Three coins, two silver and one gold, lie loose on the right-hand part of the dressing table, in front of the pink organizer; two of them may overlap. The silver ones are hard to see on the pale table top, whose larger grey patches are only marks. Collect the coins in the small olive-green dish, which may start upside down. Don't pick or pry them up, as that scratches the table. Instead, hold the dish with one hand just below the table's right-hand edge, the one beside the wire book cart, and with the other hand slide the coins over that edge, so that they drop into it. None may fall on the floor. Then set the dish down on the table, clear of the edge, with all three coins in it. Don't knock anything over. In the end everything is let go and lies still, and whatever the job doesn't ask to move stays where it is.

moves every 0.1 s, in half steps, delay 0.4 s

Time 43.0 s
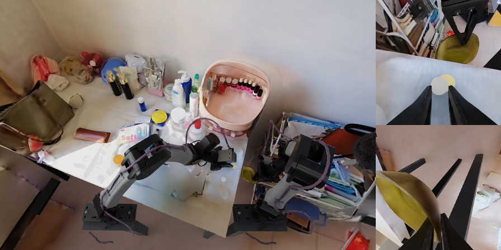C560 R575753320452586484587544480007 L550744339583556491488501401020

L491510491499500508500
L491510491499500508500
L491510492499500506500
L491510492
L491510492
L493510493
L493510493
L491508492
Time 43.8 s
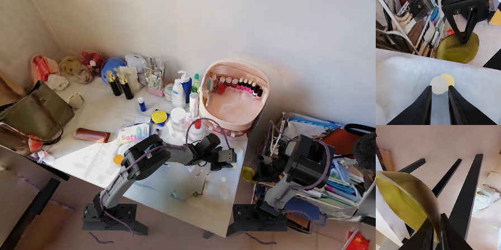C560 R575753320452586484587544480007 L550744339582557491489501401020

L491508494
L493510493
L493510493
L491510492
L491510492
L491510494
L491510492
L493518493
L493526495497498504500
L500528488
L509532481
L518534477
L522536475
L524536480
L523536483
L521536483495498503500
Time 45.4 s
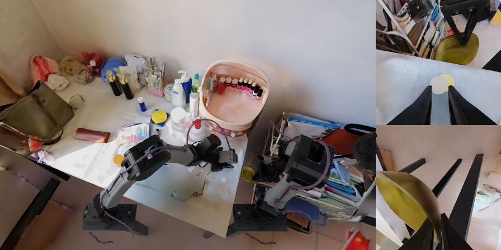C560 R575753320452586484587545480007 L552744337582557492489502401020

L521536483495498505500
L521536481495498505500
L521536481497498506500
L512502486497498506500
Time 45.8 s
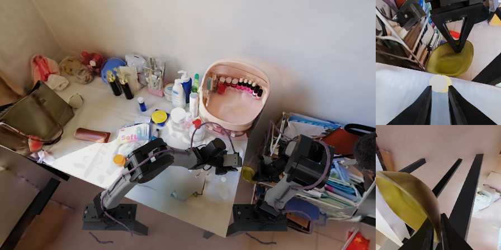C560 R575753320452586484587545480007 L557744334582556492489502401020

L503468492497498506500
L488446496495494503500
L479422495496490501500
L460418485499476496500
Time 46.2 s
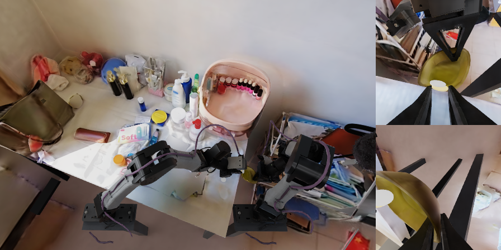C560 R575753320452586484587545480007 L560744331582557492489502401020

L447426479501464492500
L435444475504456490500
L438450482506450487500
L465450502507460483500
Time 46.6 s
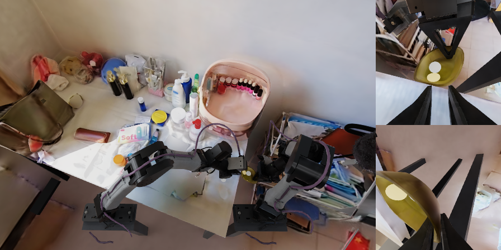C560 R575753320452586484587545480007 L557740329578562493492499400020

L468442507507456479500
L468438507508456477500
L466446507505460479500
L473450504505464479500
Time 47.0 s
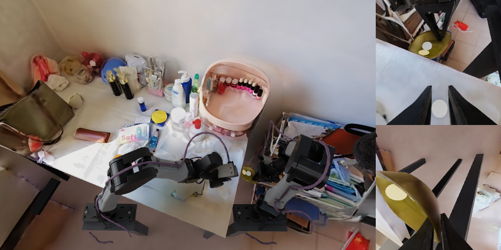C560 R575753320452586484587545480007 L544738320574566506509499400020

L480456509505464479500
L476464508505466481500
L489464508505474481500
L500470514505482481500
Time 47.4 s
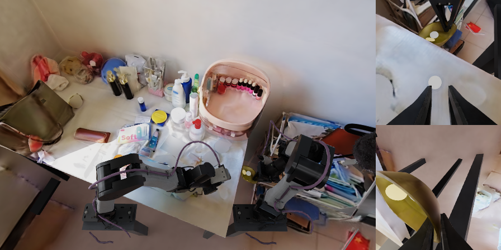C560 R575753320452586484587545480007 L535734317573565522528501404020

L507476517503488480500
L510482514503492480500
L510488512503494482500
L511494510503494484500
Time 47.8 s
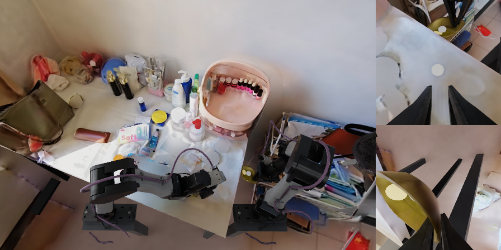C560 R575753320452586484587545480007 L530735316570565531539503408020

L511500508502496486500
L509506506502496488500
L507504505502498490500
L509498506502498488500
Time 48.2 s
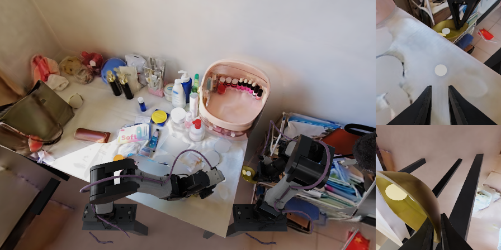C560 R575753320452586484587545480007 L530734317571562533541502409020

L511494508502498488500
L511494508502498488500
L509496506502498490500
L509496506502498490500
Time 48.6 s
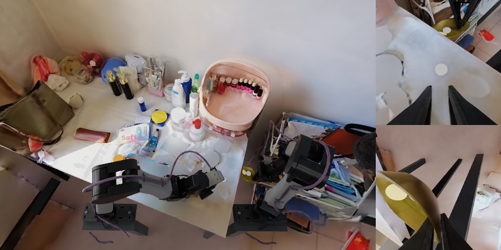C560 R575753320452586484587545480007 L530736317571562534541502409020

L507496505502498490500
L507496507502498490500
L507496507502498490500
L507496507502498490500
